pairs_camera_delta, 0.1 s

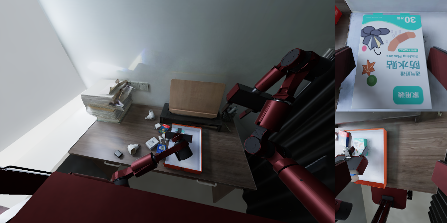R 331 7 581, -23 61 76, 95 31 4, 92. L 81 175 812, 12 18 98, 98 13 -15, 82. Base. Head 10 42. Camera 704, 0 -74 -67

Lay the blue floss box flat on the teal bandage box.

R: position x=+0 y=+0 z=+0 rotation rx=+0.1 ry=+0.0 rz=+0.0 | L: position x=-5 y=-4 z=-12 rotation rx=-0.5 ry=-0.6 rz=-0.2 grip=-1 | base forward=+0 left=+0 turn_left=+0.0
